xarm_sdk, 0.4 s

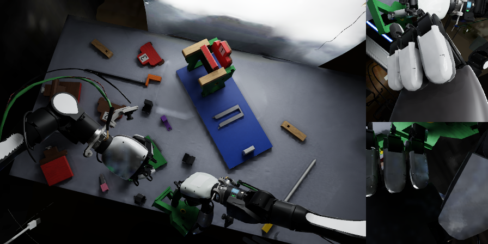R 131 27 80, -85 45 -29, -53 -78 33, 74, tips 41 122 73, 46 21 81, 26 78 11, 41 75 -2, 54 74 -18. L 253 192 173, -22 4 -97, -45 -89 7, 83, tips 34 -124 78, 36 -14 82, 23 -72 15, 36 -75 1, 52 -72 -12. Camera 174 47 985, 24 6 -97, 25 -97 0
right.set_servo_cartesian([131.4, 26.7, 80.1, 131.0, 64.2, -79.8])
right.set_gripper_position(669)
right.move_thumb(41.0, 121.8, 73.2)
right.move_index(45.6, 21.3, 80.5)
right.move_middle(25.6, 77.5, 10.5)
right.move_ring(41.0, 74.8, -2.4)
right.move_little(54.0, 73.6, -18.2)
left.set_servo_cartesian([252.8, 192.3, 172.6, 176.0, 12.5, -27.4])
left.set_gripper_position(755)
left.move_thumb(34.3, -124.0, 78.5)
left.move_index(36.1, -14.1, 82.4)
left.move_middle(23.4, -72.4, 14.5)
left.move_ring(36.4, -74.7, 0.7)
left.move_little(52.5, -72.3, -11.8)

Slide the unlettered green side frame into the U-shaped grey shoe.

right.set_servo_cartesian([126.1, 28.1, 91.6, 99.5, 60.5, -116.9])
right.set_gripper_position(274)
right.move_thumb(41.0, 121.8, 73.1)
left.set_servo_cartesian([252.7, 192.1, 172.6, 176.0, 12.4, -27.4])
left.set_gripper_position(729)
left.move_index(36.1, -14.0, 82.4)
